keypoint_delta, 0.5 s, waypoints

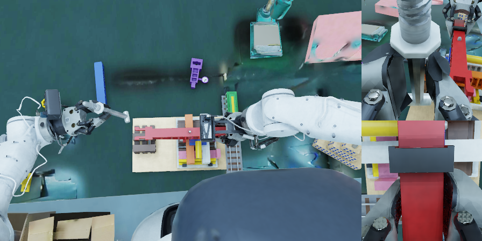R 106 908 204, -52 86 0, -2 -1 100, 28. L -200 804 241, 95 -18 24, 24 -6 -97, 13. Camera 1050, 0 97 26, 100 0 0

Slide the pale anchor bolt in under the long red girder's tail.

R500500500499500528501500472 L499545487502574475513570451
